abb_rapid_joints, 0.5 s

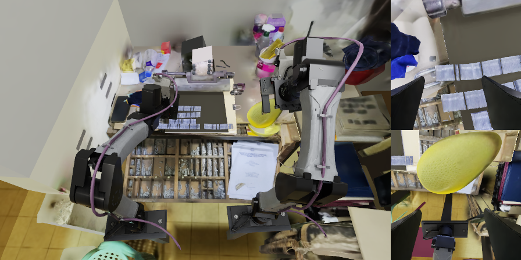R joints -10 86 111 -88 -5 -10, 273 -269 195, 47 0 -88, 2 -100 1, 87. L joints -16 89 58 -2 -1 0, 426 111 33, 81 -21 -54, -26 -97 -2, 82. Camera -118 6 745, 51 -2 -86, -5 -100 -1
T_ROB_R: MoveAbsJ [-10.2,85.6,111.4,-88.3,-4.9,-10.0], vmax, fine, tool0;
T_ROB_R: g_MoveTo 87.0;
T_ROB_L: MoveAbsJ [-16.2,89.2,58.4,-2.2,-1.4,0.3], vmax, fine, tool0;
T_ROB_L: g_MoveTo 81.7;

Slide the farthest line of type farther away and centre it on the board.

T_ROB_L: MoveAbsJ [-20.6,94.1,56.3,5.0,-4.7,-1.8], vmax, fine, tool0;
T_ROB_L: g_MoveTo 82.5;
